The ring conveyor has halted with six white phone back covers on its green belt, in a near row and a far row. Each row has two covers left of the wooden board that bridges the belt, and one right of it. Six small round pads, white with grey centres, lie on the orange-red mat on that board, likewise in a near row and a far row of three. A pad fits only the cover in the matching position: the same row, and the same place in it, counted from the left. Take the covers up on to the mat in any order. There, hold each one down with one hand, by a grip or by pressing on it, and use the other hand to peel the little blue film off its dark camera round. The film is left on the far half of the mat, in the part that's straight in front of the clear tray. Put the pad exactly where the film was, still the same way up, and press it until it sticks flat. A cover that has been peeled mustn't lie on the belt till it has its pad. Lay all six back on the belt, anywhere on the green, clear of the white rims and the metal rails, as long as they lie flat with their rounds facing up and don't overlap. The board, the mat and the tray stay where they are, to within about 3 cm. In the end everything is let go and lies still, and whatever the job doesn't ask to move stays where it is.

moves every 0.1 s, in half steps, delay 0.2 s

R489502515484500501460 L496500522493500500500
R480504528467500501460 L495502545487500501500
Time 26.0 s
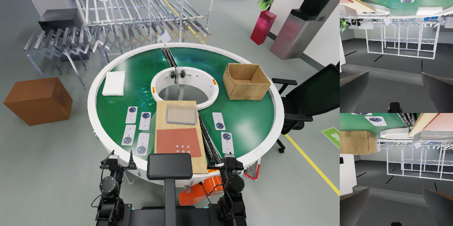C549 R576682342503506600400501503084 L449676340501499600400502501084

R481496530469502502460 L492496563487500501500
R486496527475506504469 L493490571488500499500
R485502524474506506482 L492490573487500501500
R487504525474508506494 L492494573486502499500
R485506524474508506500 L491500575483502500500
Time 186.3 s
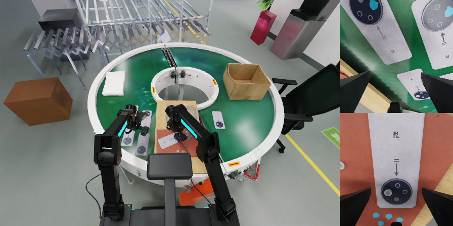C549 R519709382504600502455500589083 L461710392521594526411507545083

L456508530491474506500
L452510539489472505500
L459508532492476504500
L460514525492476504500
L466516530492476504500
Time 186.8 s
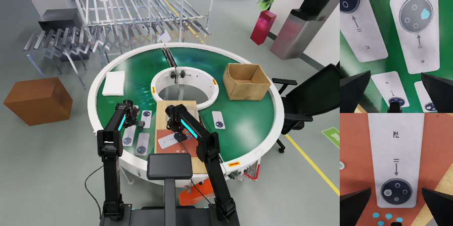C549 R519709382504600502455500589083 L450713399510598519403505526083

L463518530492476504500
L476510517496484502500
L486512512499488502500
L493516517500488500500
L493520517499488502500
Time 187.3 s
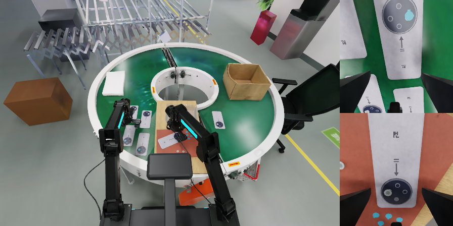C549 R519709382504600502455500589083 L442717403503599513401501511083

L493516513500490500500
L493510513502492501500
L492510514503492500500
L492510514502492501500
L493510513500490500500
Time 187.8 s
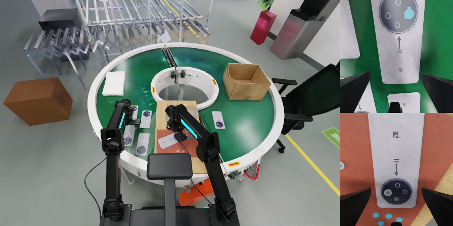C549 R519709382504600502455500589083 L440722405500600510400500505083

L496508512501492498500
L499504509504494498500
L500500510
L499494514506498499500
L500488517508498499500
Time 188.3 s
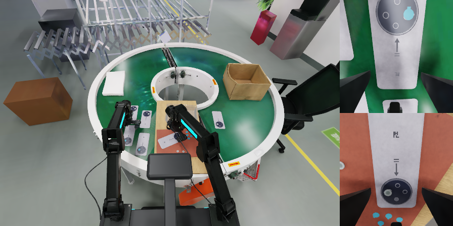C549 R519709382504600502455500589083 L439725404499600507400499501083

L501494513
L502496511
L501492513
L500494507
L501494506
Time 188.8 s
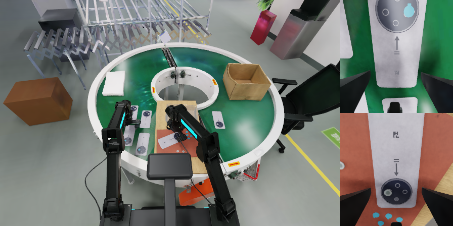C549 R519709382504600502455500589083 L439725406499600509400499501083

L500496503
L503500500
hold
hold
hold
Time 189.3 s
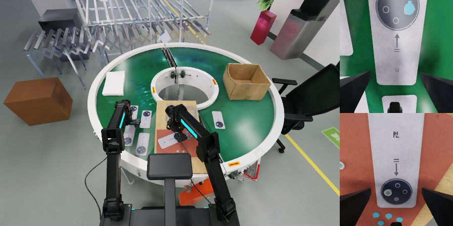C549 R519709382504600502455500589083 L439724406499600510400499500083

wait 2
R500506500 L500506500
R500512500 L500512500
R500518500 L500514500
R499512502 L500510500
R499510502 L500510500
R499512502 L500512500
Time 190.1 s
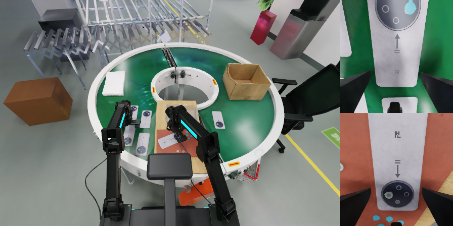C549 R520711382504600502455500589083 L439726406499599510400499500083

R500508500 L500508500
R500504503 L500506500
R499504502 L500504500
R499504502 L500504500
R499504502
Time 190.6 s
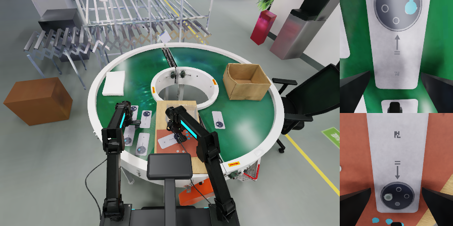C549 R520712382504600502455500589083 L439727407499599511400499500083

hold
R499504502
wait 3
L500504500
L500506500
L500506500
L500506500
L500506500
L498506499
L500506497
L500504500
hold
L500504497
R499502502500500500475 L500504497497500500475
R499502502500500500475 L500502500499500502475
R501502498499500502485 L500504497497500500485
R501502498499500502485 L500502497499500502485
R498482499500500500485 L501482496497500500485
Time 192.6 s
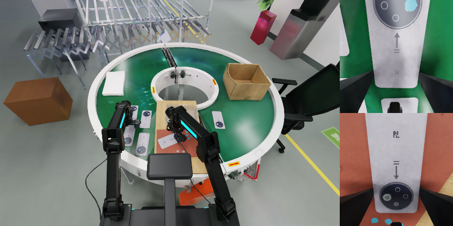C549 R519712382504600502455500589074 L439727407500599511400500500074

R498464499 L500460497
R533440499498488499490 L510444493498482499490
R568426495497476498490 L519432491502466501490
R586438497497474498490 L528440488502462501490
R582456500498476499490 L531448488503464500490
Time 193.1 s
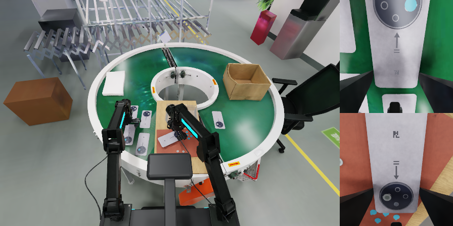C549 R522706383503600503451499587074 L440722406499600509400500494074

R577474496497474498490 L529456487503466500490
R546482494498482499490 L516466492502478501490
R547482497500482500490 L519468494502480501490
R557484499500480500490 L524468490502474501490
R575484502500478500490 L532464486502470501490
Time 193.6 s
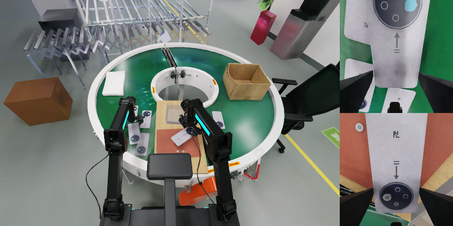C549 R539700384504600503438500578074 L447715404497600508404500471074

R550484502502484501490 L520468492504480501490
R544486500500482503490 L519472491503478502490
R553490499500478503490 L524472490503472502490
R573490501499478502490 L535468488503470502490
R549488501502486501490 L523472492504480501490
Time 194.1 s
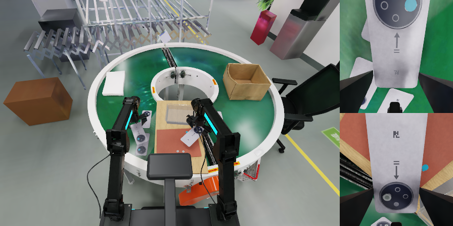C549 R553700386504600503427501569074 L453712401495600507411499454074

R542490500502484501490 L521474491503478500490
R550492502502478501490 L521474491504472501490
R572496503502478501490 L534470487503470502490
R549494501502484501490 L523474492503480502490
R540494502500482503490 L523476489502480501490
